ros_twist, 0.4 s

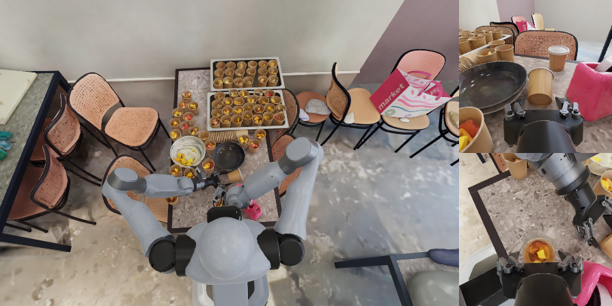R 266 24 69, 15 27 -95, 88 -47 1, 89. L 443 -33 32, 29 -81 -50, -94 -34 0, 71. Camera -85 -9 1356, 47 -3 -88, -7 -100 -1

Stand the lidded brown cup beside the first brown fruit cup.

right_twist: {linear: {x: 0.001, y: 0.000, z: 0.017}, angular: {x: 0.00, y: 0.00, z: 0.00}}
right_gripper: {position: 0.090}
left_twist: {linear: {x: 0.002, y: -0.026, z: 0.003}, angular: {x: 0.00, y: 0.00, z: 0.00}}
left_gripper: {position: 0.072}
